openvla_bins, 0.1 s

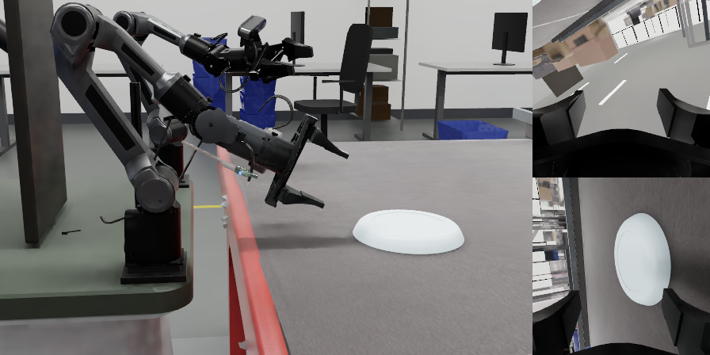R 114 4 1104, 90 39 20, -42 89 17, 86. L 79 -261 1445, 84 9 -53, 48 -57 66, 85. Camera 376, 0 -97 -24

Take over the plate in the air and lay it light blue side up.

done
